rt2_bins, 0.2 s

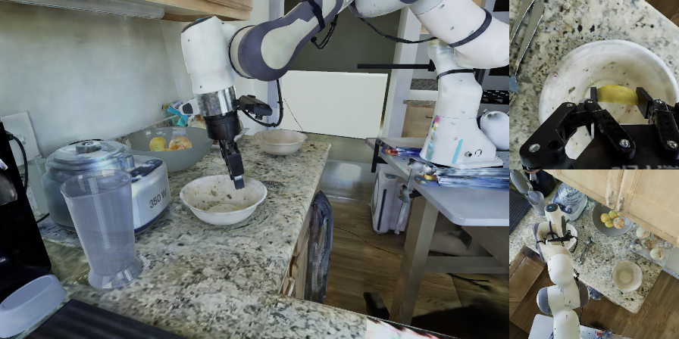R 641 272 87, -20 -6 -98, -28 96 0, 53. Camera 588 945 384, 1 -93 -37, -100 -2 0

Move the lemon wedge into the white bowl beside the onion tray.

0 128 128 128 128 128 128 103
